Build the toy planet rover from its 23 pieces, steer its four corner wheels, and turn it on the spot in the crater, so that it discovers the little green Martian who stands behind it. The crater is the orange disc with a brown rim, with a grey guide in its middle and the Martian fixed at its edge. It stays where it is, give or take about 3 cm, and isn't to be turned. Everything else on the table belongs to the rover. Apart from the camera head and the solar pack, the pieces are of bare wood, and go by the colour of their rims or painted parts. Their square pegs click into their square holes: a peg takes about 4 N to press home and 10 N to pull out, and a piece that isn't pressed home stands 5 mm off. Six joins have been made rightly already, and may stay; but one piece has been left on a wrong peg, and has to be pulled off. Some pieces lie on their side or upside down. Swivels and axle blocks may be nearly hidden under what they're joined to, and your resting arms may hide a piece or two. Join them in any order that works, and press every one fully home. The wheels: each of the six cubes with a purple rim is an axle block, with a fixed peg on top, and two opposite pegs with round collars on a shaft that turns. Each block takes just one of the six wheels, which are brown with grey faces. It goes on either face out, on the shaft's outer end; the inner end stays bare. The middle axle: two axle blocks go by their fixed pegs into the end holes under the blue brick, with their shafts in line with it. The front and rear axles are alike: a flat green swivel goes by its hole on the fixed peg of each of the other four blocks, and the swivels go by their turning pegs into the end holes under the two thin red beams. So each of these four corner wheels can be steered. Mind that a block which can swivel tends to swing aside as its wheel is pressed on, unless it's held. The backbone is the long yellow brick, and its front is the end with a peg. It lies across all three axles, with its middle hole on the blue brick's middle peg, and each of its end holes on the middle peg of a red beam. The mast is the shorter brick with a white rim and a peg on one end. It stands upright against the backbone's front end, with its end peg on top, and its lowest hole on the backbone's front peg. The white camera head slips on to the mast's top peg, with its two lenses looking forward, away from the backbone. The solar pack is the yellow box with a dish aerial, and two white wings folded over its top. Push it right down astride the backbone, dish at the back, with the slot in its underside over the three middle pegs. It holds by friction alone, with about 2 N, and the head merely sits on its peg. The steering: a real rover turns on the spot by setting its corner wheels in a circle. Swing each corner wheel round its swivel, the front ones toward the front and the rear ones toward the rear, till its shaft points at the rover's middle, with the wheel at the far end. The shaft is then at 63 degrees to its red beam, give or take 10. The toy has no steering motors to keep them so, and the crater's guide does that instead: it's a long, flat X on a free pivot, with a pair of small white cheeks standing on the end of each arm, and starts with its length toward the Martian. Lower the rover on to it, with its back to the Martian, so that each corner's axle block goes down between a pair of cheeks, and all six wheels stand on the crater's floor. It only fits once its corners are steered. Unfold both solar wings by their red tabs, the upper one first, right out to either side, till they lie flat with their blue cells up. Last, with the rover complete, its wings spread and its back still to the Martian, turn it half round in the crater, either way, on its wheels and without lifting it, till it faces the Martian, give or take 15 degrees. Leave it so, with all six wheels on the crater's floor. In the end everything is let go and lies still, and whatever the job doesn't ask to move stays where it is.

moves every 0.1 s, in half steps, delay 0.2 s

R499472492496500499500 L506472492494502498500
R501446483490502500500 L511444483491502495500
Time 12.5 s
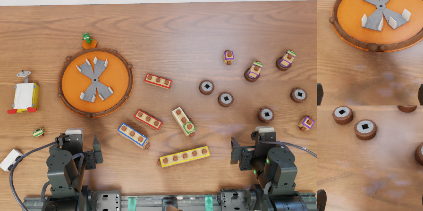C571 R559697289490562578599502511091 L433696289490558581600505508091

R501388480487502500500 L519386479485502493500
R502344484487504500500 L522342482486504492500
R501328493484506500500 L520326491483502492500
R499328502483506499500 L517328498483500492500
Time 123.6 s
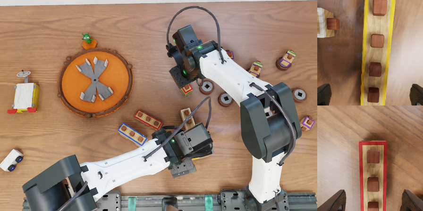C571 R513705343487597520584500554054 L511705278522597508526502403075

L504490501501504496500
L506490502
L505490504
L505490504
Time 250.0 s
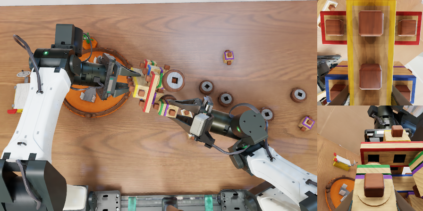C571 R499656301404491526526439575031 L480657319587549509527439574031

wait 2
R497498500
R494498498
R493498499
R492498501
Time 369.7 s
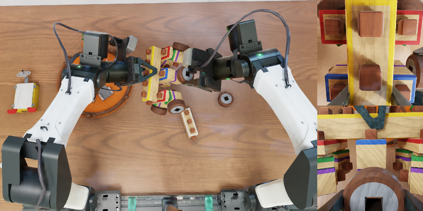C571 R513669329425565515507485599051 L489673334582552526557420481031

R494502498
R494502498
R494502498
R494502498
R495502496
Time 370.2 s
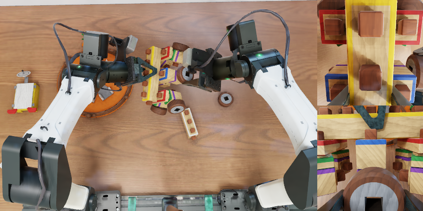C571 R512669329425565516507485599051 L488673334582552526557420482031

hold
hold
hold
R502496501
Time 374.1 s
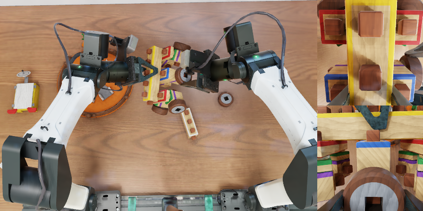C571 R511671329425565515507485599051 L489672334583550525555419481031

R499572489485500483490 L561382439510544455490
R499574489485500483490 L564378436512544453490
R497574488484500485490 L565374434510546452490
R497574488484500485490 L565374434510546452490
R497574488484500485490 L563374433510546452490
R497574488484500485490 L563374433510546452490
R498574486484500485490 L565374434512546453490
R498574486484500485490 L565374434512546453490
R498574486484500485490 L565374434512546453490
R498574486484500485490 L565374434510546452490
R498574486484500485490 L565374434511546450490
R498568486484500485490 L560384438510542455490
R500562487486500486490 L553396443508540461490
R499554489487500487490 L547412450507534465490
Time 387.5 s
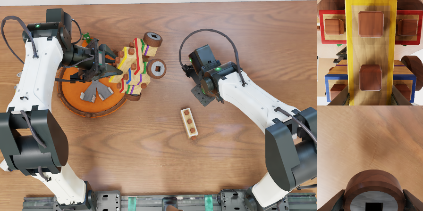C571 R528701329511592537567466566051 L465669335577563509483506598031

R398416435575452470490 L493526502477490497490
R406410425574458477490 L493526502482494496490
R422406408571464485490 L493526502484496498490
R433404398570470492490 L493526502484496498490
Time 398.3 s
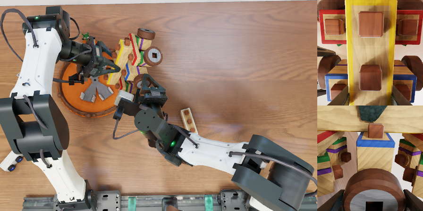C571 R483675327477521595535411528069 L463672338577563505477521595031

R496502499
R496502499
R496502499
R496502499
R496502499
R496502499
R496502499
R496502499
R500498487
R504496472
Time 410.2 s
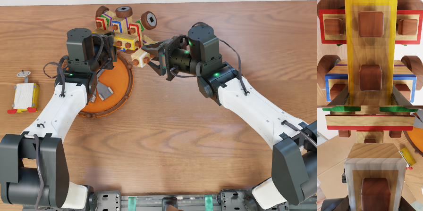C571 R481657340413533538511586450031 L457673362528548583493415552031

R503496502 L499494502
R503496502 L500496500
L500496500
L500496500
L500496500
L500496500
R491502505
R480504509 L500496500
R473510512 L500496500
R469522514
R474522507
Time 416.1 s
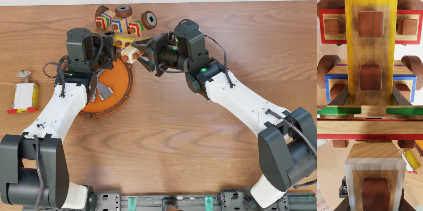C571 R474659344413532538510586451031 L457673363528548583493415552031

R491510493497494500490 L532488492502514494490
R489512491496494499490 L537486491502516494490
R487514490496494499490 L544484489503520492490
R486516489496492499490 L551482487503522492490
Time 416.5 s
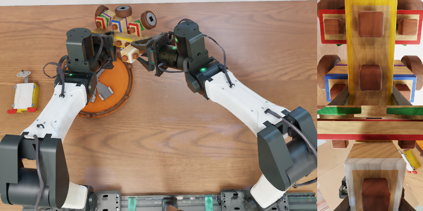C571 R474659345413532538510586451031 L457672363528548583493415551031

R484518488496492499490 L557480486503524490490
R484518485496492499490 L562478483503528490490
R481520482494490498490 L568476482503530490490
R479522481494490498490 L573474482504532488490
R478524480494490498490 L579470478506534487490
R476526479494488498490 L584468477506538487490
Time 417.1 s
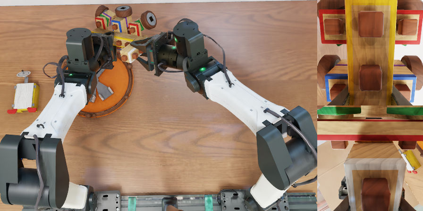C571 R473659345413532537510586450031 L457672363528548583493415551031

R473528479494488498490 L590468474506540487490
R470530476494488498490 L596466472507542485490
R470532474494486498490 L600462470507544485490
R468534472494486498490 L604462468507548485490
R466536473492486497490 L611458466508550483490
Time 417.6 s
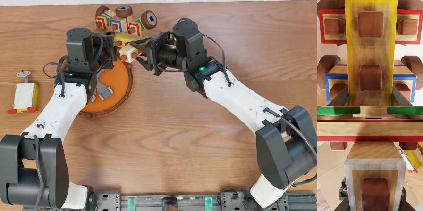C571 R473659345413531537510586450031 L457672363528548583492415552031

R464538471492484497490 L618456464506552482490
R462538470492484497490 L622456462508554481490
R464540469492484497490 L628454461508558481490
R464540469492486497490 L629454459508558481490
R464540469492486497490 L629454459508558481490
R464540469492486497490 L629454459508558481490
R464540469492486497490 L629454459508558481490
R464540469492486497490 L629454459508558481490
R464540469492486497490 L628454461508558481490
R464540469492486497490 L629454459508558481490
R465540467492486497490 L629454459508558481490
R470534474492488497490 L622456462508554481490
R475530477494490498490 L615458464506552482490
R482520484497492498490 L604462468507546485490
R489512491498496499490 L591466472506540487490
R494506495 L580472477504536488490
R497502498500500500490 L566476481505530491490
R497502498 L554480484503524492490
R497502498 L543486488502518494490
R497502495500498500520 L530490491501514496490
R497502495500498500520 L518494496501508498490
R497502495500498500517 L512496497501506498490
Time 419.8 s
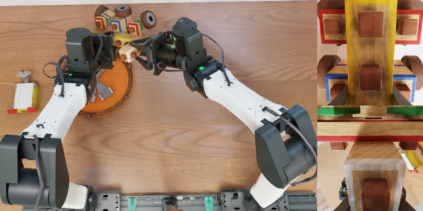C571 R473659345412531537510586450033 L457672363528548583492415551031

R498504496 L496500502499498502490
R500504497 L492500504
R501504498 L495500503
R501504498 L495500503
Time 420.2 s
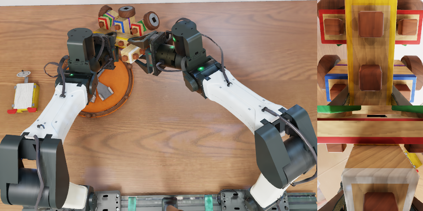C571 R472659345412531536510586450050 L459672362531548582493415552031

R500504500 L495500503
R512500494 L495500503
R526496490 L495500503
R547488479 L495498503
R567480467 L495496503
R583468466507496498500 L498496503
R584464467515490497500 L499494504
R555490475534476489500 L491494511498504516490
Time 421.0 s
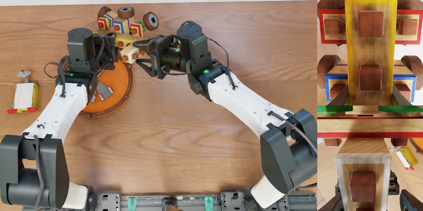C571 R479658342413532536510585449050 L458673362530548582493415553031

R528518481549464483500 L481494518494508531490
R497548490567452477500 L467492522488520557490
R482574501578444472500 L452498526482530575490
R475592509588440473500 L438510517474542587490
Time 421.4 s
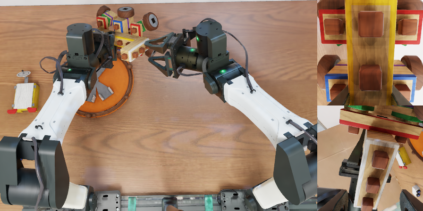C571 R484657340410530531521593471050 L457670362527556578505418557031

R471586510595438476500 L434512509470552589490
R474580507602436484500 L441514494470564586490
R474568507607436490500 L440526483465572582490
R468568502601440495500 L441546468459580575490
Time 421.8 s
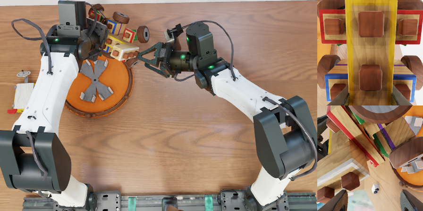C571 R479674342407532516535592518050 L447667361513579560549442565031

R463564499596444502500 L437562460451582571490
R458546495574456503500 L437570458452582561490
R453534488553468504500 L441570456452578554490
R464512487533478503500 L455572467462562539490
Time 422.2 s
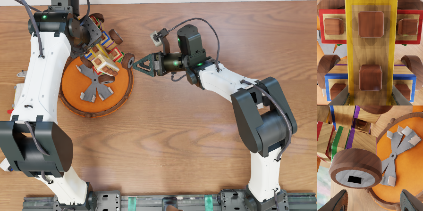C571 R474688344405530505526572564050 L440669354503593538585478548031

R482500491518486504500 L466578475469548526490
R497496498510492503500 L477586484476530517490
R501496498505494504500 L481596482479516511490
L485602478478508508490
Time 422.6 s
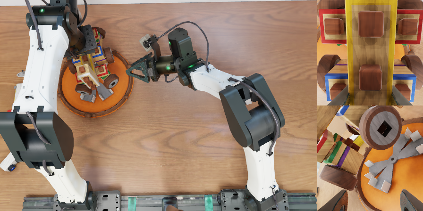C571 R470690343404529501520563575050 L436673352497596529597495525031

L486600469475504506490
L486584469476502504490
L487570472478500503490
L487564474479500504490
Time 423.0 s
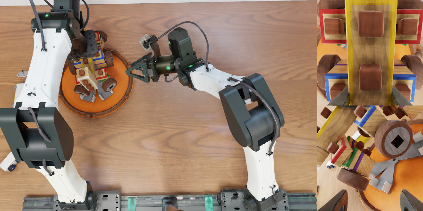C571 R469690342404528500518563576050 L435679352497596529598497522031

L487562474479500504490
L487562474479500504490
L487562474479500504490
L487556477480500502490
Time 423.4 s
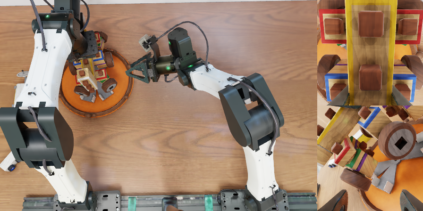C571 R469689342404528499517563576050 L435680352496596528598497522031

L492538484486500502490
L496516489493500502490
L499502494
L501498496
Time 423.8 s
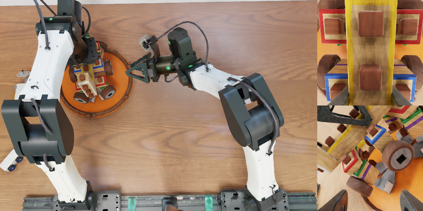C571 R469689342404528499517563576050 L433687349495598521598500522031

L502498497
L502498497
L501498498
L503498500
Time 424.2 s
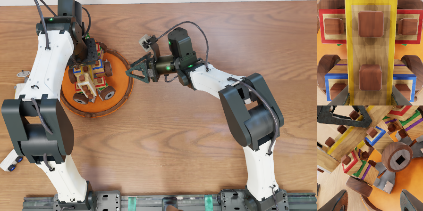C571 R469689342404528499517563576050 L433687349495598520598501522031

hold
L500504497504500498490
L495512496507500498490
L495516496507500498490
L496504502510500497490
L497488508510500497490
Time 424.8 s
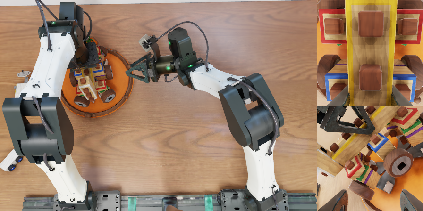C571 R469689342404528499517563576050 L433693347495598518598501522031

L498480506510500497490
L498478506510500497490
L498478506510500497490
L498478506510500497490
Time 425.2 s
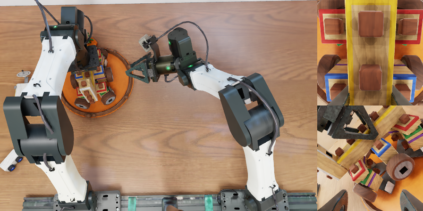C571 R469689342404528499517563576050 L433694347495598519598501522031

L498478506510500497490
L499478507507500498490
L501480506507500498490
L502486507
L503490505
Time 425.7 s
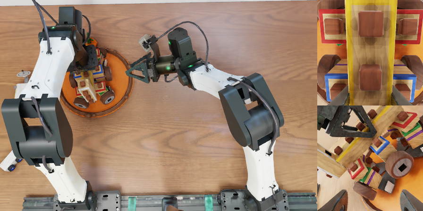C571 R469689342404528499517563576050 L432692347495598521598500522031

L502494504
hold
hold
hold
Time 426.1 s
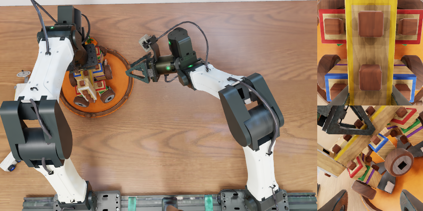C571 R469689342404528499517563576050 L432691348496597522598499522031

hold
L502500504
L502502507
L504504508502498501490
L505506509
L507506508
L506506505
L505506504
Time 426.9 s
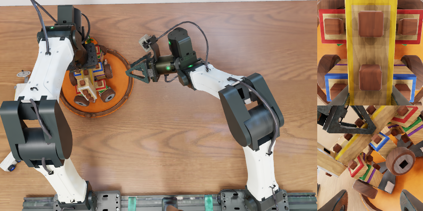C571 R469689342404528499517563576050 L432691348496597523598499522031

L505506504
L506506505
L506506505
L505506504
L502506504
L502506504
L502506504
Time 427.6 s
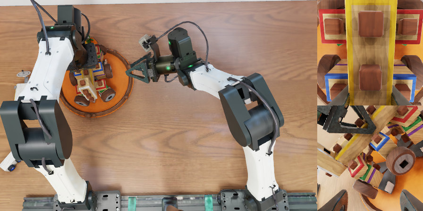C571 R469689342404528499517563576050 L433691348496597523597499523031

L500506503
L499506504
L499506502
L497506500
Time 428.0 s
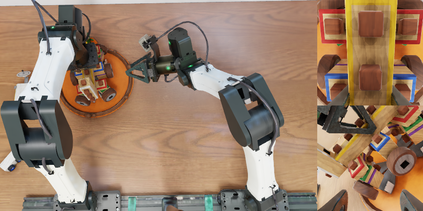C571 R469689342404528499517563576050 L433691349496597524597499523031

L498506499
L498504499
hold
hold
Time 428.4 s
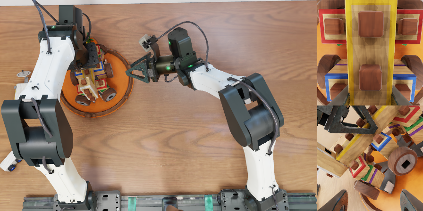C571 R469689342404528499517563576050 L433692349495597523597499523031

hold
L498506499500498500490
L498510499
L498516496
L499524489496496499490
L498532483494496498490
L499538479493496499490
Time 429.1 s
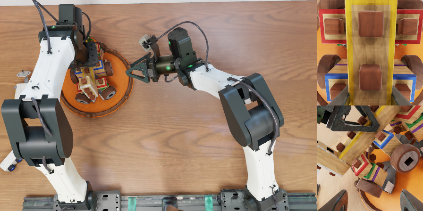C571 R469689342404528499517563576050 L433691351495596526597499523031

L497544478491498498490
L498546473490498500490
L500548472488498498490
L501552470488498498490
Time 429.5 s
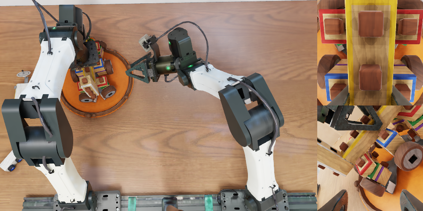C571 R469689342404528499517563576050 L433692352495596528597498524031

L499550469487498497490
L500548467486498499490
L502546466486498499490
L499546466486498499490
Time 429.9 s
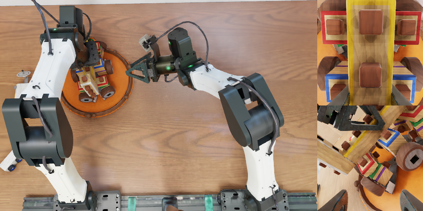C571 R469689342404528499517563576050 L432693353494595529597498524031

L499546466484498498490
L499546466484498498490
L502544466484498498490
L502544466484500498490
L502538468487500497490
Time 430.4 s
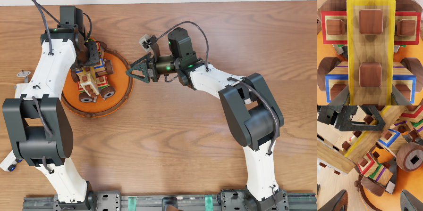C571 R469689342404528499517563576050 L433693353494595529597498524031

L502534468487500497490
L502524471488500498490
L503514474488500498490
L502504478491500498490
L501492483493500499490
L500482490
L500470497500500500490
L501464506
L499456514507500501490
L499454514508500499490
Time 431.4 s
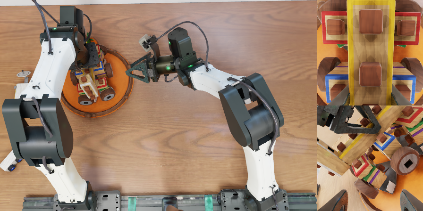C571 R469689342404528499517563576050 L433692350494597525597499525031

L498460512507500501490
L499470507
L501474506
L499476504
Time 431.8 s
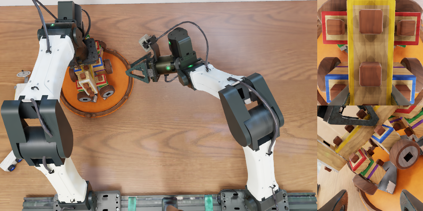C571 R469689342404528499517563576050 L432689352494596527597499524031

L499478504
L499478504
L499478504
L499482504
L499488502
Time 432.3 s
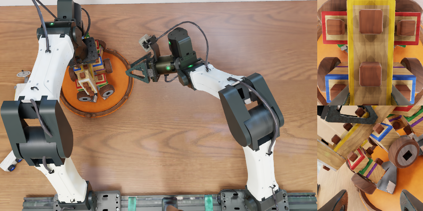C571 R469689342404528499517563576050 L432688352494596528597499524031

L498490499
L500490500
L499490502
L499492502
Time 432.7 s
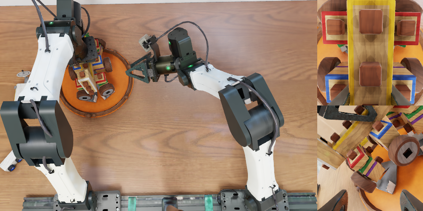C571 R469689342404528499517563576050 L432687352494596528597499525031

L500492500
L500494500
L500494500
R508496503516502500507 L500494500
R515490507530504501507 L500494500
R533482510557508499510 L500494500
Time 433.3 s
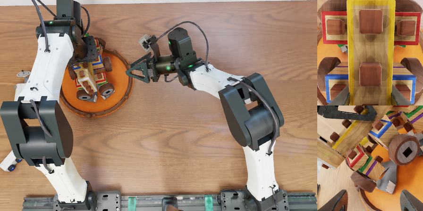C571 R469689342404527499517562577054 L432687353494596528597499525031

R547476509574512497507 L500494500
R557454509592514494510 L509474507503488490490
R561434510603516492507 L519452515505476478490
R561432507606518489509 L536430526507454462490
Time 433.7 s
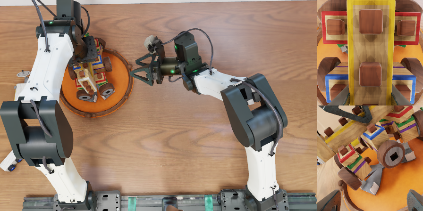C571 R475689345404525513521535591067 L432686352494596527597499526031

R563440504602520487506 L554424532507440447490
R555456498584518485500 L563456530499430433490
R548464497569516483500 L570494530492424427490
R531472496546512488500 L565536521482434432490
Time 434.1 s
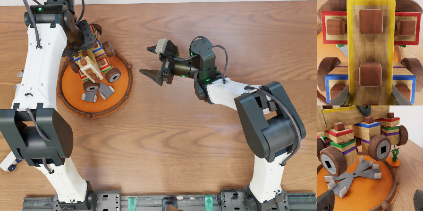C571 R484680347406516531529485594075 L437668356503593536585479548031

R518478494526508493500 L559558516477446439490
R509484492514504496500 L545554510481466457490
R507484491510502497500 L534548509485482470490
R506482489507502498500 L526548505486492479490
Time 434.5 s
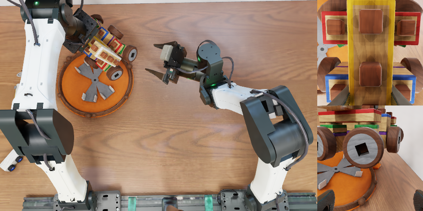C571 R487679348408515537532468589075 L443667358516592537559461571031

R506484489 L523548506488498483490
R503484492 L522548505488500486490
R502494494 L521548506488502486490
R501504496 L517546501489502488490
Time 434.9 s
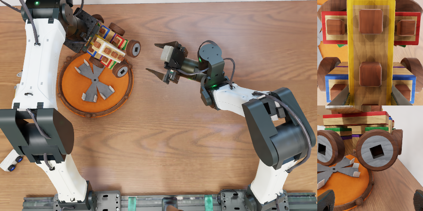C571 R487677348409513539532465588075 L444667359518591537554459573031

R500506497 L514534498491502493490
L508516496495502496490
L505502497
hold
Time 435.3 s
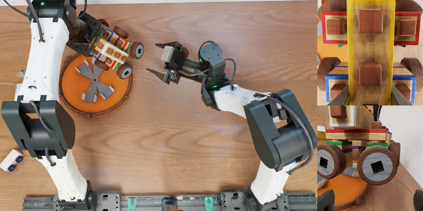C571 R488677347409514539532465588075 L446673359522592533553461575031

hold
hold
hold
hold
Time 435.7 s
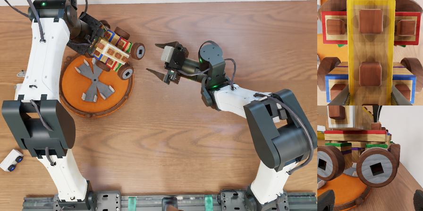C571 R488677347409514539532465588075 L446674359523592532553461575031

R491498505
R481500511
R465498521503500502500
R450496531
R441508532
R440518531
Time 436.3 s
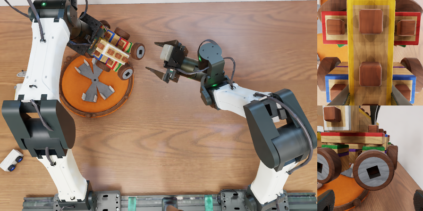C571 R485675349409513540533463587075 L446674359523592532553461575031

R450520527
R457518522
R471518518
R480518512
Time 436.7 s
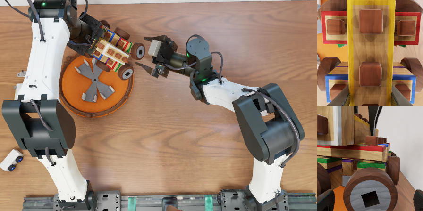C571 R478676353409512539532462587075 L446674359523592532553461575031

R485518509
R485518509
R485518509
R485516506
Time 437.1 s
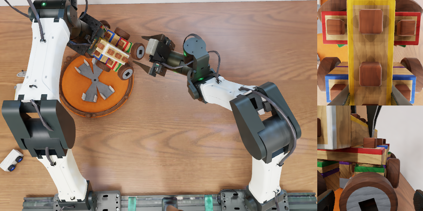C571 R477676353409512540533462586075 L446674359523592532553461575031

R488514503
R492508501
R496502502
hold
